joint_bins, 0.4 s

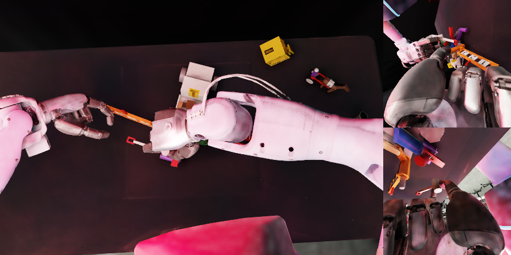R joints 92 -28 -14 96 -109 13 15, 352 74 152, -11 15 -98, -47 -88 -8, 16, tips -49 -76 197, -45 -100 197, -28 -75 101, -8 -76 93, 11 -84 84. L joints 73 -60 6 77 -63 37 13, 425 208 153, -50 -67 -55, 82 -14 -56, 27, tips -48 77 195, -46 114 194, -28 79 97, -7 80 91, 12 87 82. Camera 240 24 946, 20 -2 -98, -11 -99 0

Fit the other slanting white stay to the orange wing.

134 134 131 115 132 133 141 0 128 128 128 128 128 128 128 128 128 128 128 128 128 128 128 131 129 127 129 114 123 131 69 128 128 128 128 128 128 128 128 128 128 128 128 128 128 128
